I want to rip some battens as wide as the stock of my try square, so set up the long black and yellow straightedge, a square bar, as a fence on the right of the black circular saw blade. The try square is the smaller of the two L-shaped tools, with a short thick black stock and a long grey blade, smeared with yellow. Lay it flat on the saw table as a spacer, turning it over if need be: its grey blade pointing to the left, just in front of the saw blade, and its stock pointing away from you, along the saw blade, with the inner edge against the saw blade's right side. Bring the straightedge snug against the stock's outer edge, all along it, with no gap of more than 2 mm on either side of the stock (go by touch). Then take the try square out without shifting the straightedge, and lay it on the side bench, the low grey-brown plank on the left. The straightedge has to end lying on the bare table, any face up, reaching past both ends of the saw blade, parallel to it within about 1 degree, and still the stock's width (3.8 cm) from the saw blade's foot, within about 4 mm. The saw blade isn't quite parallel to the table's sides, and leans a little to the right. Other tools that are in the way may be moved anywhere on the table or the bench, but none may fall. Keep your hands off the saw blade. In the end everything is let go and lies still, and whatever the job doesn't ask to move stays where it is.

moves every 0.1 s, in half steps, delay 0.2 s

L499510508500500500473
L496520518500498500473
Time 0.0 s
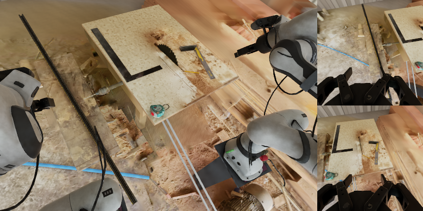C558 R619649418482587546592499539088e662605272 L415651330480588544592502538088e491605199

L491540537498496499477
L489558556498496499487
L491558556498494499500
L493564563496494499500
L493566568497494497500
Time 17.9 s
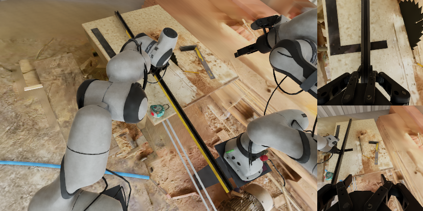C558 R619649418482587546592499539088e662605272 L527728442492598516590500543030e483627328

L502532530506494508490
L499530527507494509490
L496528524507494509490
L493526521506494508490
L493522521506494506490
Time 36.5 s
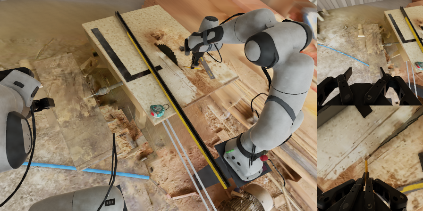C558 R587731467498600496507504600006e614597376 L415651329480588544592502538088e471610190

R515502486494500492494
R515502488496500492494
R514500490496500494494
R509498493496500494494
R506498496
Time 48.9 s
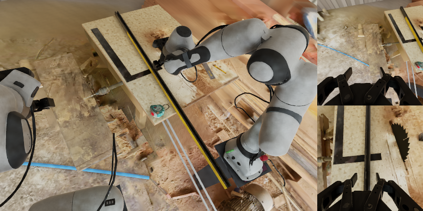C558 R530718447483596524589504546062e604591357 L415651330480588544592502538088e471610190

R490512511
R492512512
R492512510
R492512510
R492512510
R492510510
R493508508
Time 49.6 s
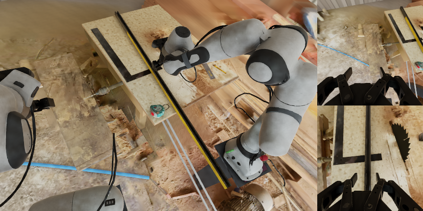C558 R529718447484595525589504545062e603592357 L415651330480588544592502538088e471610190

R494504504
hold
hold
R503496499
R503496497
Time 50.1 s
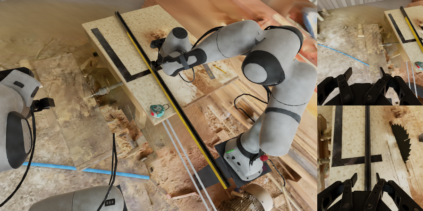C558 R528720449485595526590502544062e600593358 L415651330480588544592502538088e471610190

R503498497
R501498496
R501498496
R501498496
R501498496
R501498496
R502508494
R503520492
R503546491
R504564489
R501568490
R500566494
R499558497
R499548502
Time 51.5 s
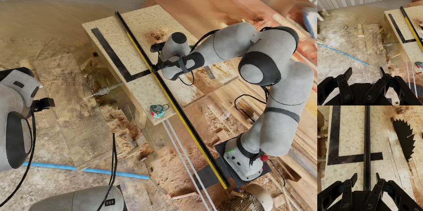C558 R529727446486595526589501546062e598595359 L415651330480588544592502538088e471610190

R499542502
R499534502
R499530502
R499530502
R499530502
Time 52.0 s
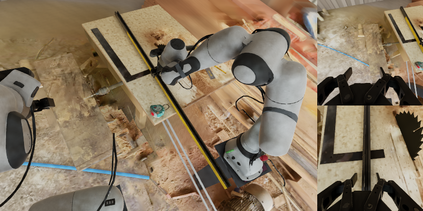C558 R529734446486595526589500545062e595598361 L415651330480588544592502538088e471610190

R499524504
R499522504
R499518504
R497516503
R497514503
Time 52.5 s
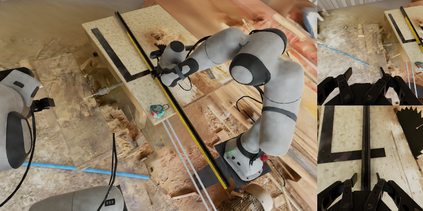C558 R530736446486595526589500545062e594600362 L415651330480588544592502538088e471610190

R496512505
R498510506
R498510506
R498510506
R498508506
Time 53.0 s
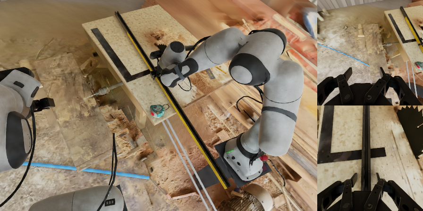C558 R529737446485595526590502544062e594600362 L415651330480588544592502538088e471610190

R497504503
R497500503
hold
hold
hold
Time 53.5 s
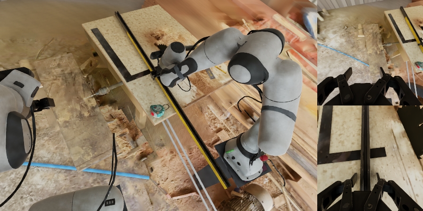C558 R529738446485595526590502544062e594601363 L415651330480588544592502538088e471610190

hold
hold
R501500498500500500460
R501500498500500500460
R501500498500500500460
R501500498500500500460
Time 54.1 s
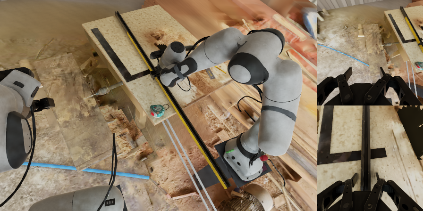C558 R529738446485595526589502545049e594601363 L415651330480588544592502538088e471610190

R501500498500500500460
R503500499499500497470
R503500499499500497470
R503500499499500497470
hold
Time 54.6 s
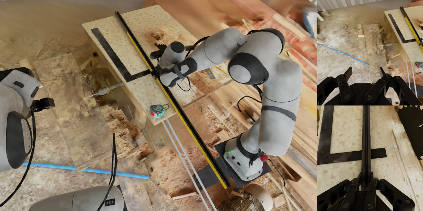C558 R529738446485595526589502545030e594601363 L415651330480588544592502538088e471610190

hold
hold
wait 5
R501496498
R500490500
R499458502
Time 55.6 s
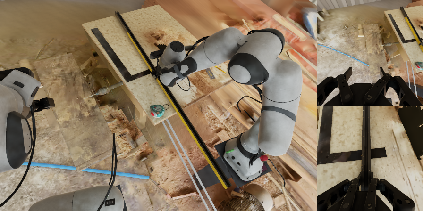C558 R529738446485596525589502545030e594600363 L415651330480588544592502538088e471610190

R499426504
R499414504
R494406504502500505490
R493422502504502508490
R494442500504502508490
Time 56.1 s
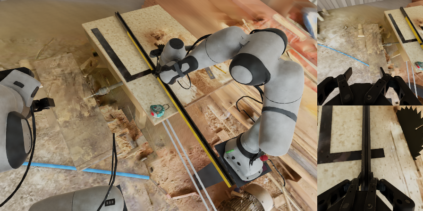C558 R530733447488596524589500545030e595599361 L415651330480588544592502538088e471610190

R495460496502502505490
R498470495
R498472495
R497470497502502505490
R497472497502502505490
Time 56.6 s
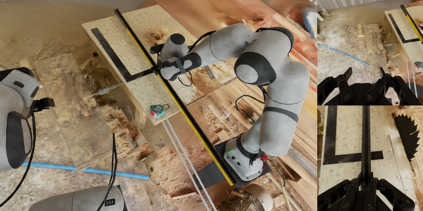C558 R530729447487596524589500546030e597596360 L415651330480588544592502538088e471610190

R499476497
R499486497
R501496498
hold
R497506501
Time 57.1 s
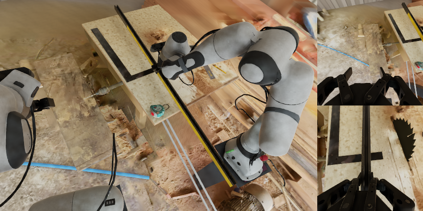C558 R529725447485596525589502545030e599595359 L415651330480588544592502538088e471610190

R497506503
R494504504
R494502506
R494502504
R494504504
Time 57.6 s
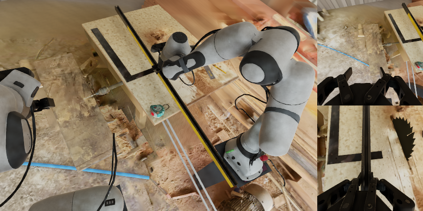C558 R530725446486596525589502545030e600594359 L415651330480588544592502538088e471610190

R495504502
R497504503
R499504504
R499504504
R499502504
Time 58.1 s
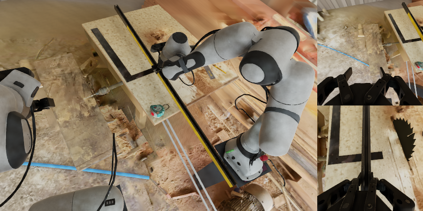C558 R529725446485596525589502545030e600594359 L415651330480588544592502538088e471610190

R499500504
R497500503
R497498503
R499498504
hold
hold
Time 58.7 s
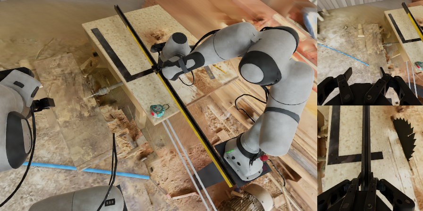C558 R529726447485596525589502545030e599595359 L415651330480588544592502538088e471610190

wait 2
R500498506
R499496515
R495488532
R492482548
R490476566
R485472579494496498490
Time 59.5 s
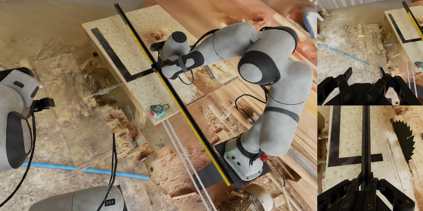C558 R528724450485595527590502544030e599596360 L415651330480588544592502538088e471610190

R487476568495494496490
R481480572494492498490
R477482572494492498490
R474486569494492498490
R471488577494494498490
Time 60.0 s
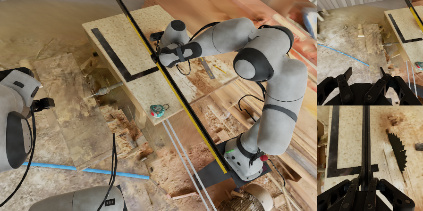C558 R526718465485595527590501544030e598599366 L415651330480588544592502538088e471610190

R469492582494494500490
R468494580494494500490
R468500584494492500490
R470504587494492500490
R469506582493492502490
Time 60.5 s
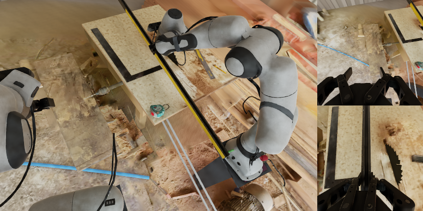C558 R523715480486595527589500545030e596607374 L415651330480588544592502538088e471610190

R472510586493492502490
R477512590493490502490
R479512584493490502490
R489514585493490502490
R497514588495488502490
